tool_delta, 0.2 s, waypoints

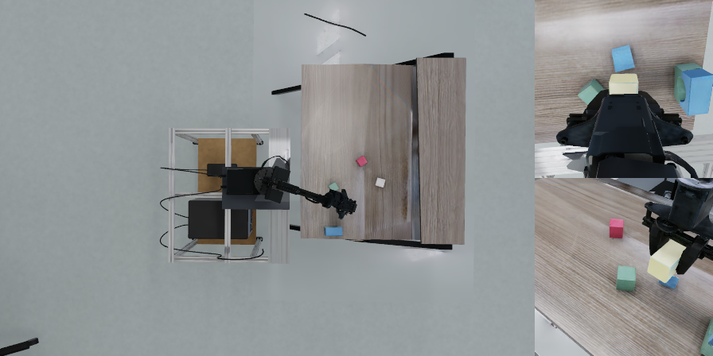R 197 1888 -94, -2 100 -1, -11 -1 -99, 29. Camera 1978, -3 100 0, 100 3 0

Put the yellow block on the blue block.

R498533492501501498483
